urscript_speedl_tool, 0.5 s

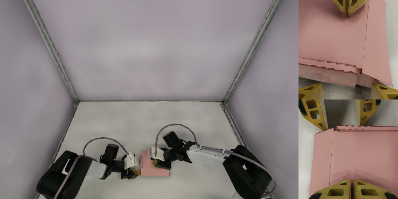R 35 807 322, -66 75 0, -2 -1 100, 0. L -54 837 309, 85 51 14, 16 0 -99, 45. Camera 861, 0 71 70, 100 -1 0

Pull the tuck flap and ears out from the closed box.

speedl(in_tool([0.000, 0.000, 0.000, 0.00, 0.00, 0.00]), a=5) # right
rq_move(255) # right
speedl(in_tool([0.004, 0.003, -0.004, 0.00, 0.00, 0.00]), a=5) # left
rq_move(131) # left
